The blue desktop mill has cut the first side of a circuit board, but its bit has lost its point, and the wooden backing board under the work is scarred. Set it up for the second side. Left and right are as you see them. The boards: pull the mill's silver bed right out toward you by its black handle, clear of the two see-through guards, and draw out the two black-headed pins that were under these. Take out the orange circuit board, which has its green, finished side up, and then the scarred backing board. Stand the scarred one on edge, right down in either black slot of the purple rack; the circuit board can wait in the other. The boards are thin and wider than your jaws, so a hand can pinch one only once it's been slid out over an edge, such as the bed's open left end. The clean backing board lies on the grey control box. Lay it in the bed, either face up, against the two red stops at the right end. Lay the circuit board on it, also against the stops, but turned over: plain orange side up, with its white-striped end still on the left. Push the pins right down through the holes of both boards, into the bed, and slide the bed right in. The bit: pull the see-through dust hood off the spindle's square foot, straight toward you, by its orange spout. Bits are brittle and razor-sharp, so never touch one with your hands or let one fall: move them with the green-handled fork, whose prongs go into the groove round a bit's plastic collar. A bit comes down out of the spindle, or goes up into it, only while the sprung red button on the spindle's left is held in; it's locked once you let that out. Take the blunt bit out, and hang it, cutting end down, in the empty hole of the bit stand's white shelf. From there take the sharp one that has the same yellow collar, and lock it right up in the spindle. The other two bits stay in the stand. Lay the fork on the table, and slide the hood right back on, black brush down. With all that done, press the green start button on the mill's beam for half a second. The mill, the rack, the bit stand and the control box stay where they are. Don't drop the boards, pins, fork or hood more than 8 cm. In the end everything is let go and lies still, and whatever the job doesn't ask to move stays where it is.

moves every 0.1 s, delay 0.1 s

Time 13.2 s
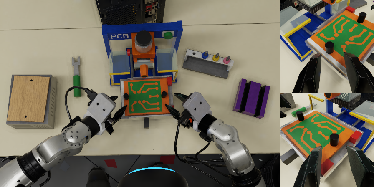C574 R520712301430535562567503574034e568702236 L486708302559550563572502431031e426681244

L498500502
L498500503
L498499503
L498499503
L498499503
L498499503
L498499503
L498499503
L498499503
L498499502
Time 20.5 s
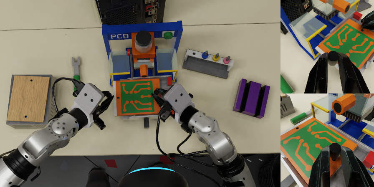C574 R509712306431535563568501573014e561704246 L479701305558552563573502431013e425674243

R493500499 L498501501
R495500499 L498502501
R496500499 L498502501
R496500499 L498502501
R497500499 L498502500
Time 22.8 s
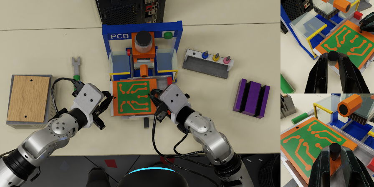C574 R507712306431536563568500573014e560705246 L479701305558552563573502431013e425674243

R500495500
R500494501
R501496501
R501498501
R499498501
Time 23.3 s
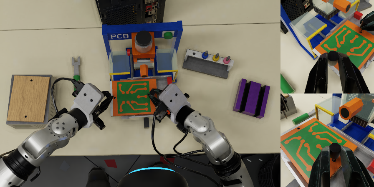C574 R507711306431536563567500574014e560704247 L479701305558552563573502431013e425674243

R497498501
R496499501
R495500500
R496502500
R497504500
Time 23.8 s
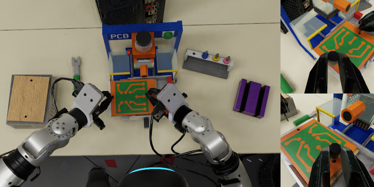C574 R505711306431536563568500574014e559705248 L479701305558552563573502431013e425674243

R495503500
R494502500
R494502501
R494502501
R493502500
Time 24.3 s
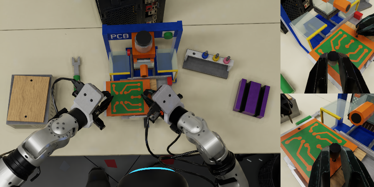C574 R502711306430535562567501574014e557705248 L479701305558552563573502431013e425674243

R494502500
R497502500
hold
hold
hold
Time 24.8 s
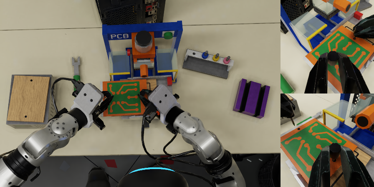C574 R500711306431535563567501574014e556706249 L479701305558552563573502431013e425674243

R501493501
R501485501498501499490
R516481499499503500490
R529483495499505501490
R535487494500505501490
R535487493500505501490
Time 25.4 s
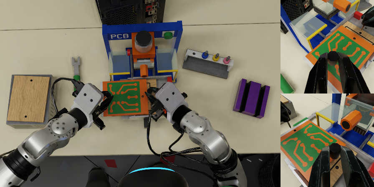C574 R505707306434537565570500571014e556705251 L479701305558552563573502431014e425674243

R538487493500505501490
R540487493500505501490
R541486493501505501490
R540486492501505502490
R540485492501505502490e524486477
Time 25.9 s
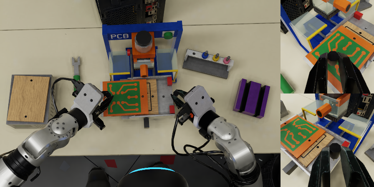C574 R523702302439538570576501565014e565702244 L479701305558552563573502431014e425674244

R541488494501508502490e521486475 L514501501500502500490
R542490496501510502490 L527502502500504500490
R541493498502512502490 L534503502500505500490
R540497500502514501490 L534507502499505501490
R539503502502516501490 L536507502498506502490
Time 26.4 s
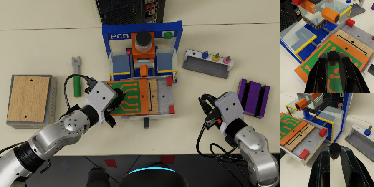C574 R539700299448538576583503555014e572698234 L488700306562550560569502428014e428679250

R534504503502515500490 L533506502499505502490
R532507503502516499490 L532506502499505502490
R530509504501517499490 L535506503499505501490
R527511503501516499490 L534504503499505501490
R529513503501517499490 L533508504500504502490
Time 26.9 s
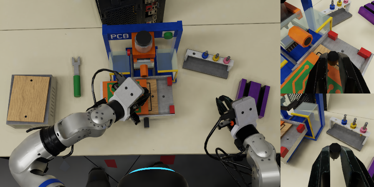C574 R550704300465537586593504536014e570701227 L505702308567551553562500422014e438684262

R533516503500520499490 L534510504500504503490
R524512502500514499490 L524508503501503502490
R525513501500515498490 L511511503
R529516501500517498490 L505513501
R523513501500514499490 L506508500
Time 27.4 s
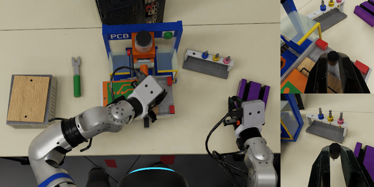C574 R560709302487537592599504513014e566704225 L515707309568553551560500420014e446687267

R522511501500513499490 L505501499
R521511500500512499490 L504497499
R521511500500512499490 L505497498
R517508500500510498490 L505497498
R512508500500507499490 L504497499
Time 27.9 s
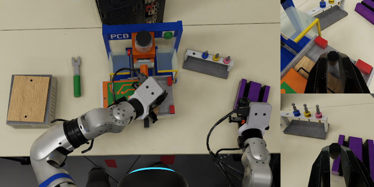C574 R568715304504537593600504494014e562707224 L515709310567553551560501420014e447688267

R508508500500504499490 L504497499
R506508500500503499490 L504497499
R506508499500503499490 L504497498
R506508499500503499490 L504497498
R507508498500503499490 L504497498
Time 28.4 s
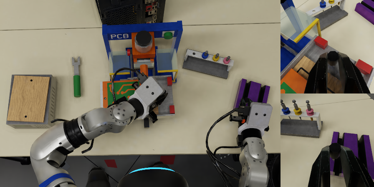C574 R570718304510537592599504488014e560708224 L515709310567553551560501420014e447688267

R505506498 L504496498
R504504498 L504496498
R503502498 L504496498
R503501498 L504496498
R502501498 L504496498
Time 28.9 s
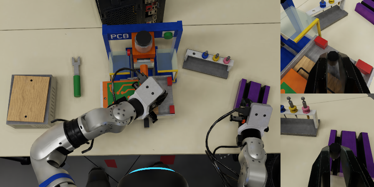C574 R571720305512537592599504486014e560708223 L515709310567553551560501420014e447688267

R502501498 L504496498
R502500498 L504497498
R503500498 L504497498
R502500498 L504497498
R503500498 L503496499
R503500498 L503497498
R503500498 L503497498
R503500498 L503497499
R503500498 L503497499
R502500499 L503497499
L503497499
L503497499
L503497499
